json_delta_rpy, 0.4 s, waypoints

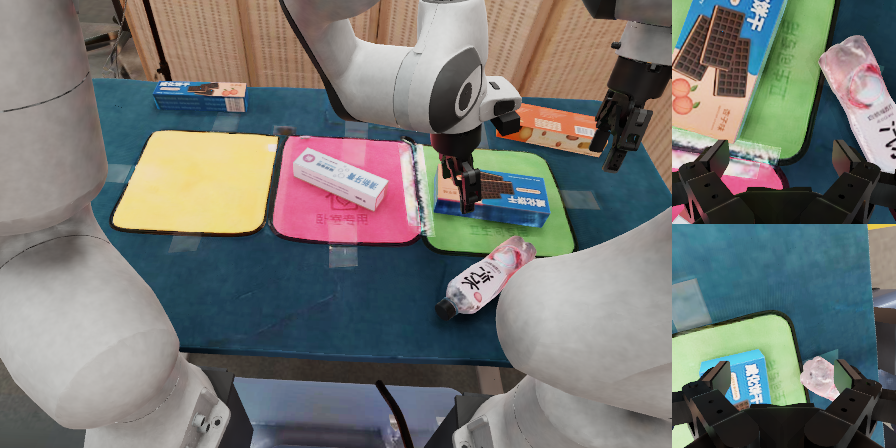R 414 -394 177, -33 5 -94, -93 17 34, 85. L 372 -167 114, -3 -25 -97, -96 -25 9, 85. Camera -172 6 664, 63 4 -77, 9 -100 2

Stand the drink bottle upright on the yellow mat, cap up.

{"right": {"position": {"x": -3.9, "y": 1.3, "z": 1.7}, "rotation": {"roll": -1.2, "pitch": -2.4, "yaw": -2.0}}, "left": {"position": {"x": -95.9, "y": -24.7, "z": 9.9}, "rotation": {"roll": 4.9, "pitch": -2.3, "yaw": 19.7}}}
